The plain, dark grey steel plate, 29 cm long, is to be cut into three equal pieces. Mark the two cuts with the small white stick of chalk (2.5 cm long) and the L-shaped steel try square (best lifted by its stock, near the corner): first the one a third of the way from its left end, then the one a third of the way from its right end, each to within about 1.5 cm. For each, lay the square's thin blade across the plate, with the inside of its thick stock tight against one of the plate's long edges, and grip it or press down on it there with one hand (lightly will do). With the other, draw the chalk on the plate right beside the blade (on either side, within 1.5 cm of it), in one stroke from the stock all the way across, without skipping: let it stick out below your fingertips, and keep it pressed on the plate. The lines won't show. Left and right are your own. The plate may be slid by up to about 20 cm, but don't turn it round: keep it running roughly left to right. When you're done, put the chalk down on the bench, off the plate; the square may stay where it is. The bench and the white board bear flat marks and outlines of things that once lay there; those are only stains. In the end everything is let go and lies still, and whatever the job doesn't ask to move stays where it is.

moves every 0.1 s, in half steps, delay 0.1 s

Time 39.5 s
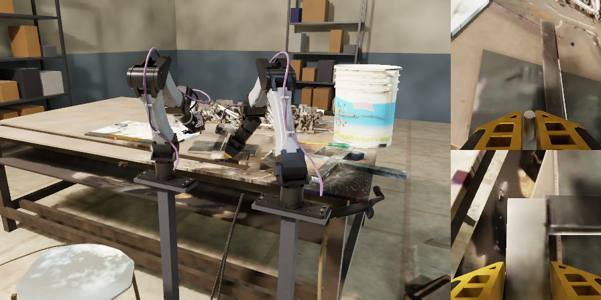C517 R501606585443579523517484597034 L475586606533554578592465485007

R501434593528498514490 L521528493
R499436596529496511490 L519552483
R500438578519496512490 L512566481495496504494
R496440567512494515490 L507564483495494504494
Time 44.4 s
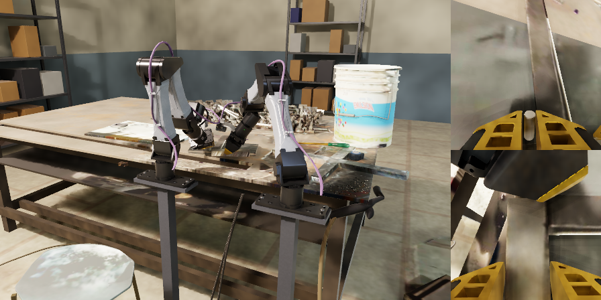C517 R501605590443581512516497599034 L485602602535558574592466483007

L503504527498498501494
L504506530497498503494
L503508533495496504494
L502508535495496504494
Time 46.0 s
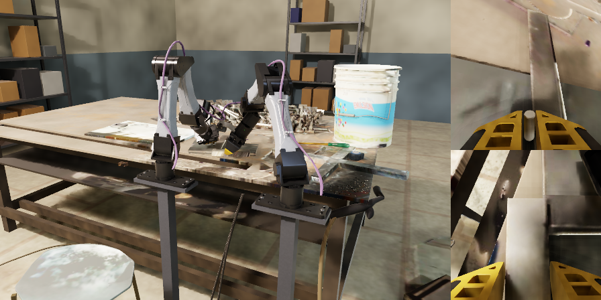C517 R501606590443581512515496599034 L489602623531557576593466487007

L500512536
L500512538
L500514536496498501494
L500514536
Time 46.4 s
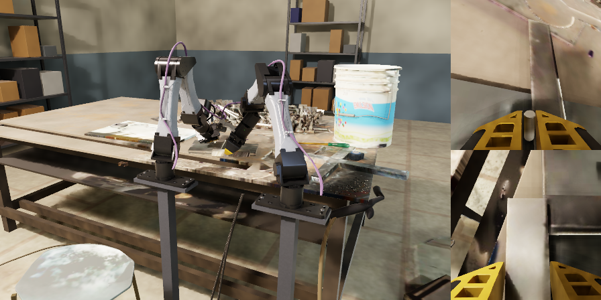C517 R501606590443581512515496599034 L490602628531556577593466488007

L500514536
L500514538496498501494
L500514538
L500514536496498501494
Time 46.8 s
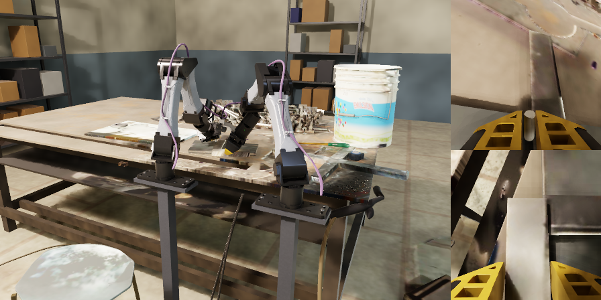C517 R501606590443581512515496599034 L491602634530555578593465488006

L498514537
L498504537500498500494
L499492539504498499494
L502452531508504497494
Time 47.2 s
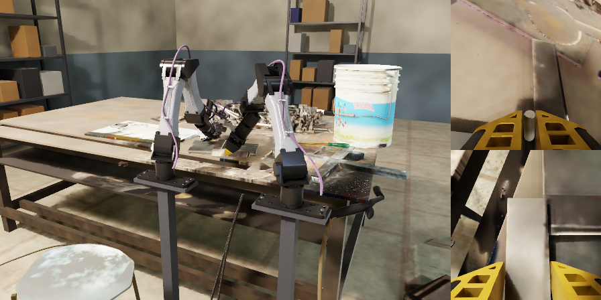C517 R501606590443581512516496599034 L491603638529555578593466489006

L505414528513508495494
R480434522530494508490 L502400523514508497494
R463368545561488517490 L500388517516508497494
R485366537563488518490 L501406497512504498494
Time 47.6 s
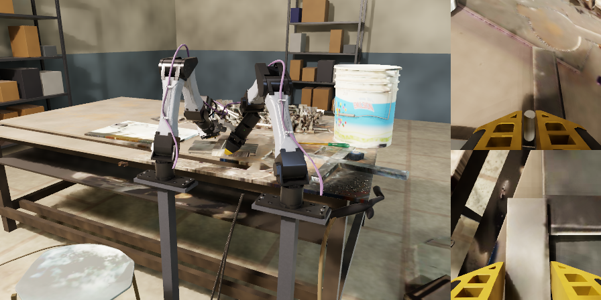C517 R501606590443581513516495599034 L490599640529555578593466489006

R506360530564486520490 L502432474506500498494
R540364529564486520490 L512450456506500498494
R565366535566486519490 L518462443509500495494
R587374531563486516490 L530474428507500495494
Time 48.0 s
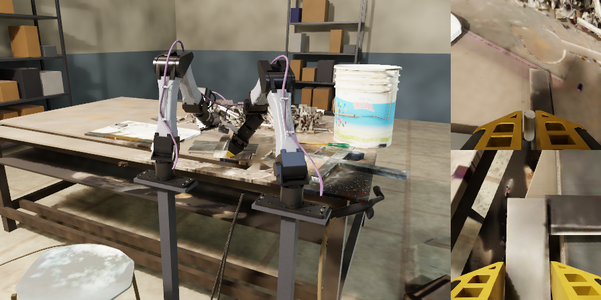C517 R505606585441580515516493599034 L490590636530552580593466487006

R592384521560486513490 L533476423508498493494
R570388518559482511490 L533468423510496492494
R547390513555480513490 L531464426511494490494
R514426521548480509490 L526470428510492492494
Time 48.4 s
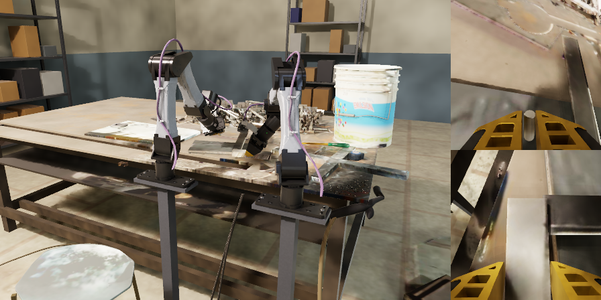C517 R523605584441578521520488597034 L496592621532555578593467485006

R488460525538482506490 L521482425504492494494
R485454543539484503490 L515486433504490494494
R493442566543486502490 L511486441504490494494
R498442573543484502490 L511482458507488491494
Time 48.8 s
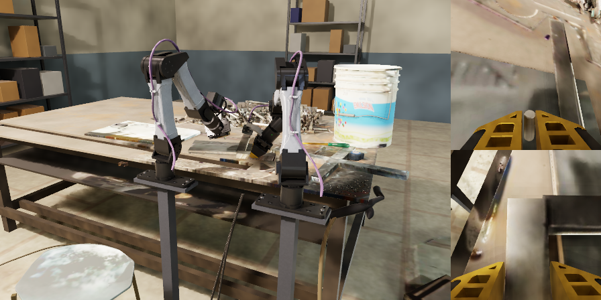C517 R526606583441578522519488597034 L502592608533554578593467484006

R498442579545484501490 L513478470509490489494
R495444570533484503490 L510498480506490492494
R492444556522484507490 L508514487502490495494
R490450544508488504490 L509516495502492495494
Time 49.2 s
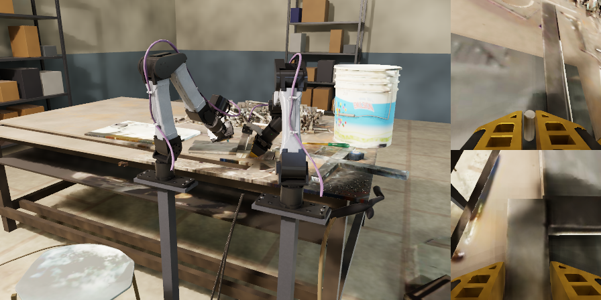C517 R526606586441578521517487598034 L504594601532553578593466485006

R488452540499492498490 L509518501503492497494
R494472525495494493490 L508512506504494494494
R500496513492496490490 L511506507506494494494
R503500509499496490490 L507498508508494493494
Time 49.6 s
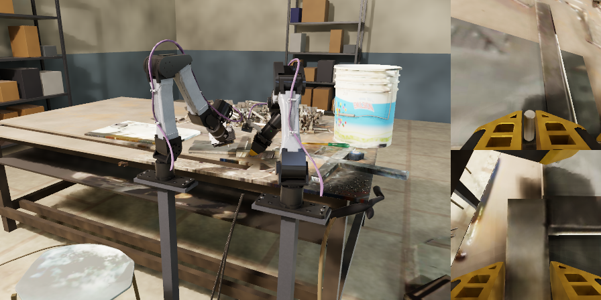C517 R526605587440579511516498599034 L505598600530555578594467487006

R503498509501498491490 L507492508508496493494
R505506502497500492490 L502492506504498494494
R509512497494504494490 L501496504501498496494
R509512497494504494490 L501498504
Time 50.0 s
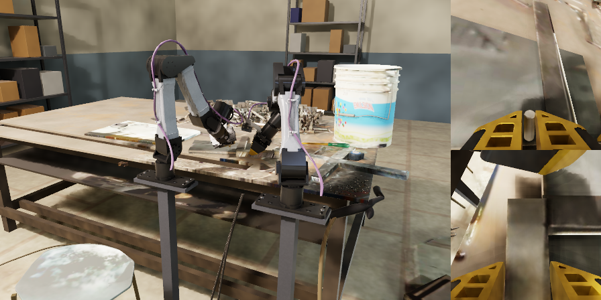C517 R526605588440580510515499599034 L506599600530554578593467487006

R509512497495504493490 L503498503
R508510497495504493490 L501496504
R508510497495504493490 L501496504
R509512497495504493490 L501498504
R509510497495504493490 L503498503
R509510497495504493490 L503498503
R509510497495504493490 L503496503
R509512497495504493490 L501498504
R508512497495504493490 L501498504
R508510497495504493490 L501496504
R508510497495504493490 L503498503
R509510497495504493490 L503498503
R504506499497502497490 L519492506501502496494
R500502500500500500490 L536486511502504493494
L544490512502506495494
L549488513502506493494
L543490513502506495494
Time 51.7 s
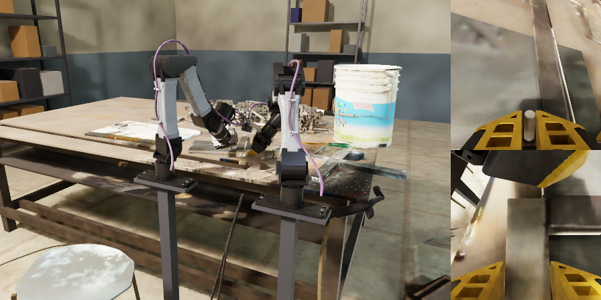C517 R526605588440580510515499599034 L508601600531556577594468485006

L536494513501504496494
L525498517501500496494
L513500519499498496494
L509502520499496496494
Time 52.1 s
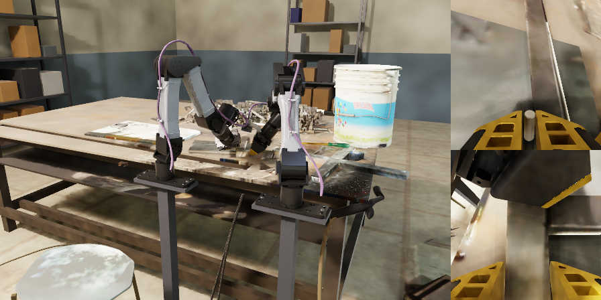C517 R526605588440580510515499599034 L511602601532557576594469484006

L506506523
L511506530499494498494
L511508537497494499494
L512508540497494499494
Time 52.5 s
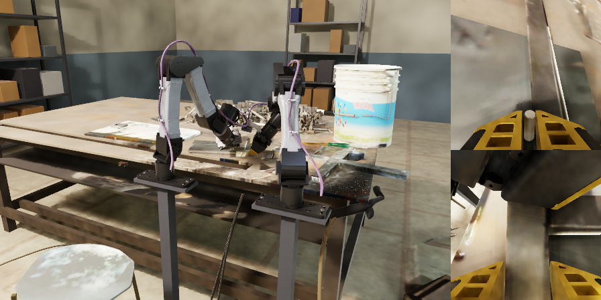C517 R526606588440580510515499599034 L512602603530556577594469486006

L512508540495496498494
L511510537495496498494
L510510535495496498494
L510510535
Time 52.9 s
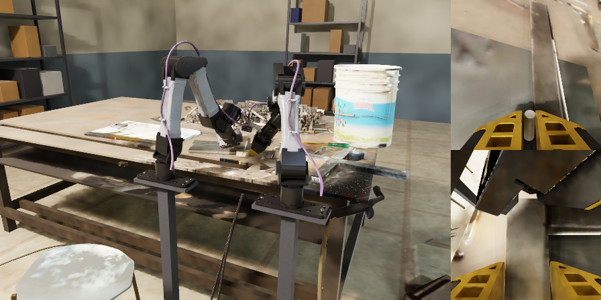C517 R526606588440580511516499599034 L512602609527555579594468490006

L510510535495496498494
L511510537
L509510537495496498494
L509512537
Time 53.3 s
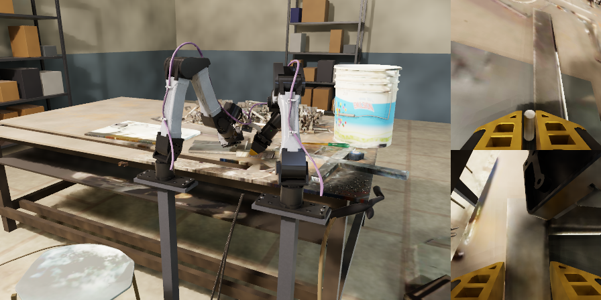C517 R526606588440580511516499599034 L513602614525554580594468492006

L508512535495498498494
L508512535497498497494
L508512535497498497494
L509512537497498499494
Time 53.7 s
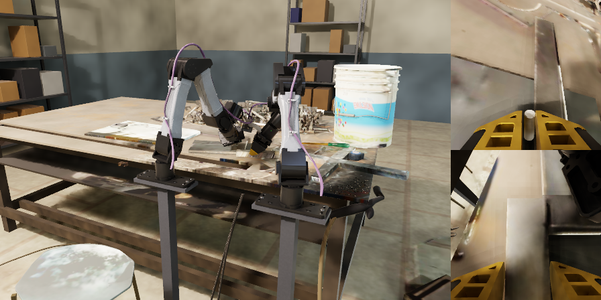C517 R526606588440580511516499599034 L513602619523553581594467495006

L509512537497496499494
L509512537
L506514536495498498494
L506514536495498498494
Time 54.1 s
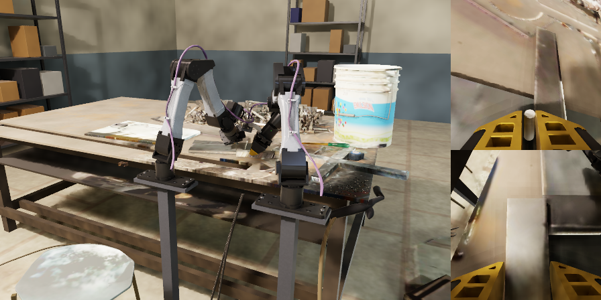C517 R526606588440580511516499599034 L514602625522552583594466497006

L506514536
L506514536496498499494
L504514537496498499494
L504514537497498499494
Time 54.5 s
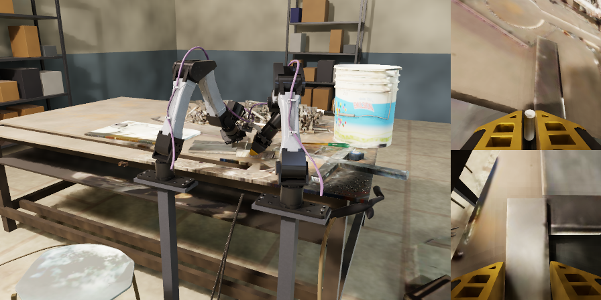C517 R526606588440580511516498599034 L515602630520551584594465499006

L504516537497498499494
L505504539499498496494
L507490540502498495494
L504444537501514497494
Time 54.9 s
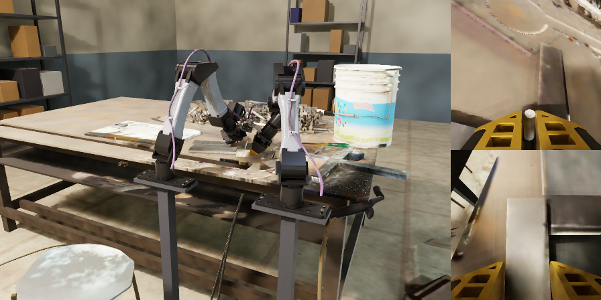C517 R526606588440580511516498599034 L515603635519550584593464501006

L499404534498530501494
L491434529473536514494
L492456526455536522494
L498492518435532531494
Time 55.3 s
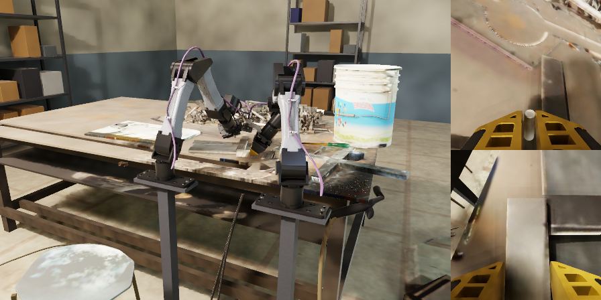C517 R526606588440580511516498599034 L512597640523557579594467496006

L490532497416530540494
L479570477404528546494
L465596459395526551494
L458596445400522547494
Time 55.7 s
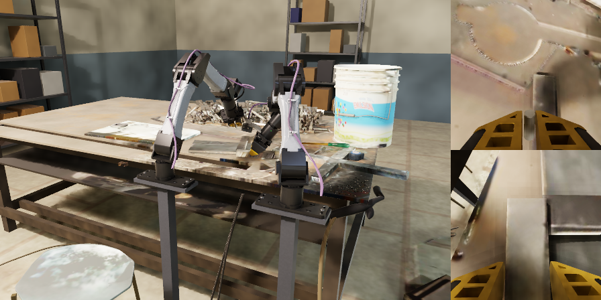C517 R526606588440580511516498599034 L514593650521579558598479493006

L456578439410518540494
R499498498500500500533 L459564436428514531494
R499498498500500500533 L464554438443510524494
R500496500500500500528 L471558447457508515494
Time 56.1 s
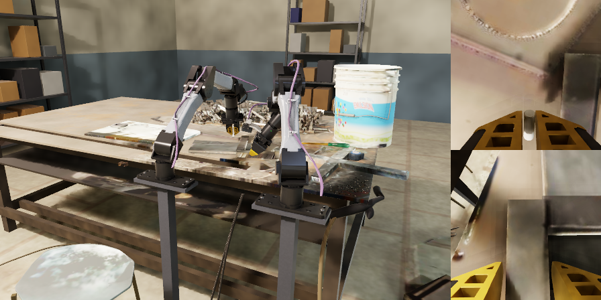C517 R526606587440580510516500599050 L511603649508596527599495491006

R505496507 L480562460469506509494
R505452515512498498500 L484548472479504505494
R505408521520496497500 L489530481485502501494
R505382515520496497500 L489518481485502501526
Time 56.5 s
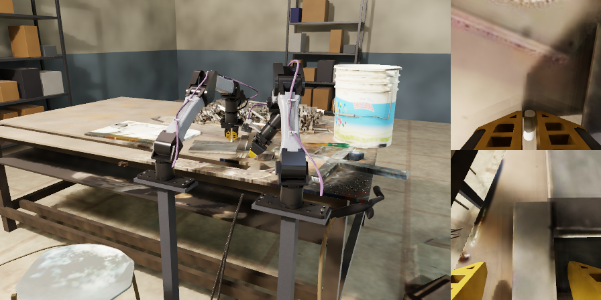C517 R526606586440580508515502599065 L509608645503598518599499489006

R508356516525494498500 L489514481485502501526
R511350490525494498500 L489514481485502501520
R513358459521494499500 L490514482487502500500
R516374443519494500500 L490470482491502499500
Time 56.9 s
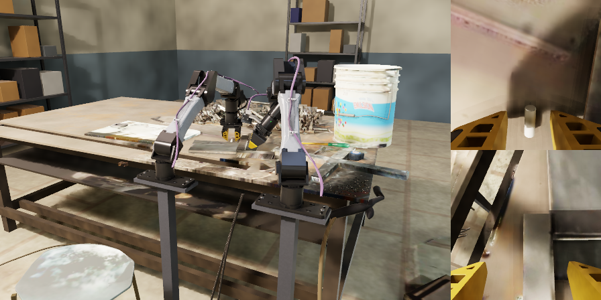C517 R525594584440580507514502599065 L509609645503599517599499489031

R519392438517496500500 L489428481495502498500
R517424462517496500500 L486396471
R516444486517498500500 L484370465
R515458506517498500500 L473364440496500495500
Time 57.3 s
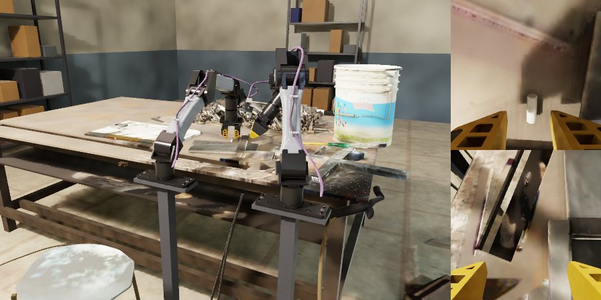C517 R525583575440580506513502599065 L508605643502599515599500489032

R514462510520498502500 L465362419493500498500
R513462512520498502500 L463378411493500498500
R513462514520498502500 L465400413491500499500
R513460514522498501500 L476442432489500500500
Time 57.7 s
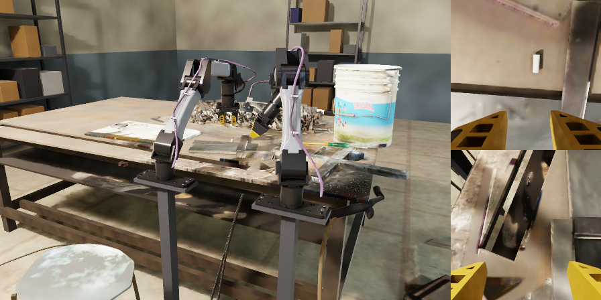C517 R526583574440580505512503599065 L504587636503599516599499489032

R513462514520498502500 L486468454489500500500
R515474520517500500500 L492494477493500498500
R516486526513504500500 L493508492494498500500
R515484524513504500500 L495504493
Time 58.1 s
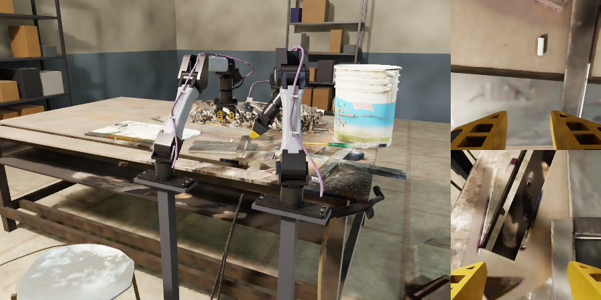C517 R526583574440580505512503599065 L502583632502599514599500489032

R515484524515502499500 L498496494
R516484526515502499500 L498496494
R515484524515502499500 L500496494
R516484526515502499500 L500496494
R515484524515502499500 L500496494
R515484524515502499500 L498496494
R515484524515502499500 L498496494
R515484524515502499500 L500496494
R515484524515502499500 L500496494
R515484524515502499500 L500496494
R510484524515500499500 L498496494
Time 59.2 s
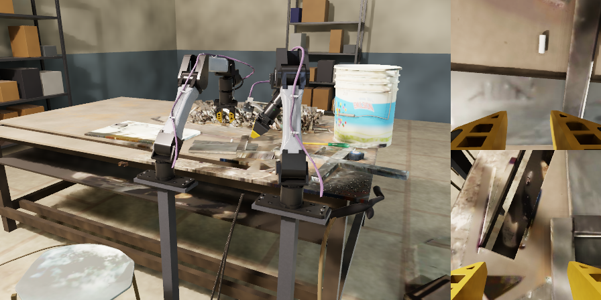C517 R527583574440580506513503599065 L502584631501599514599500489032

R505484521513500500500 L500496494
R502484518513498500500 L500496494
R502484518513498500500 L500496494
R502484518511498500500 L498496494
R501484516510498499500 L498496494
R501486516510498499500 L500496494
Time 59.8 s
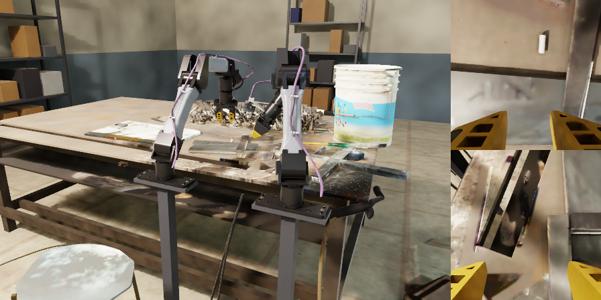C517 R527583575440580507514502599065 L502584631501599514599500489032

R501488515510498499500 L500496494
R503488514510498499500 L500496494
R503488514510498499500 L498496494
R503488514510498499500 L500496494
R501488515510498499500 L501496496
R501488515510498499500 L501496496
R503488514508498499500 L501496496
R502488512508498499500 L501496496
R502488512508498499500 L501496496
R501492510508498499500 L501496496
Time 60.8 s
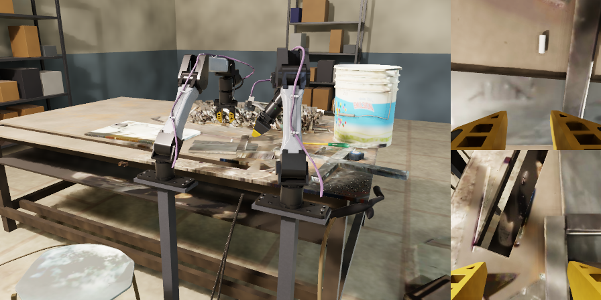C517 R527582575440580508514501599065 L502584631501599514599500489032

R501492510508498499500 L501496496
R501492510508498499500 L499496496
R501492508506498500500 L501496496
R501492508506498500500 L501496496
R501492508506500500500 L501496496
R501492508506500500500 L501496496
R501492508506500500500 L501496496
R500492506 L499496496
R502492506 L499496498
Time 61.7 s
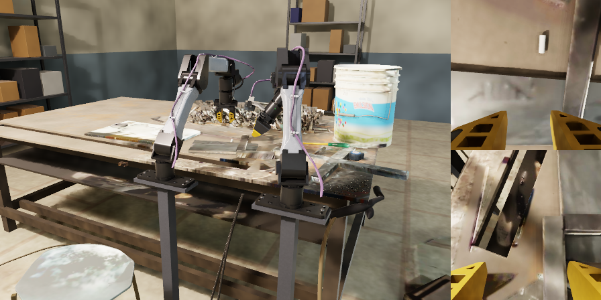C517 R527582576440580509514499599065 L502584631502599514599500489032

R501492504 L497496499
R501492502 L497496499
R501492502 L497496499
R501492502 L497496499
R501492502 L497496499
R501492502 L497496499
R501492502 L497496499
R501492502
R501492502
R501494502
R498494501
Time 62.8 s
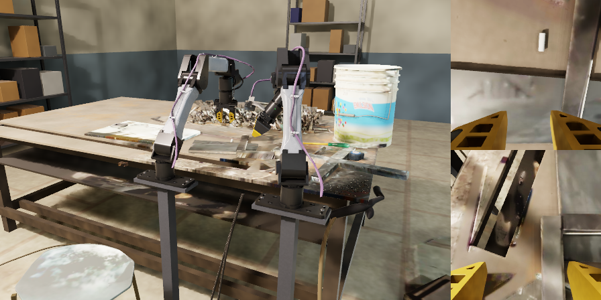C517 R528582576440580510514499599065 L502584631502599513599500489032

R498494501
R498494501
R500494500
